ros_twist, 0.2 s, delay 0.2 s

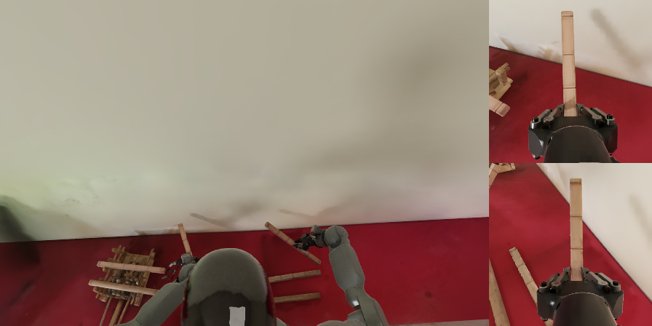R 546 -281 172, 30 51 -81, 86 -50 0, 20. L 507 274 161, 58 20 -79, 33 -95 0, 22. Camera -65 -30 1504, 68 -1 -74, -5 -100 -4

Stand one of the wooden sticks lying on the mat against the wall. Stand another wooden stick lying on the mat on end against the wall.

right_twist: {linear: {x: 0.053, y: -0.005, z: 0.066}, angular: {x: 0.37, y: -0.31, z: -0.48}}
right_gripper: {position: 0.008}
left_twist: {linear: {x: 0.092, y: 0.036, z: 0.065}, angular: {x: 0.16, y: -0.45, z: -0.16}}
left_gripper: {position: 0.009}
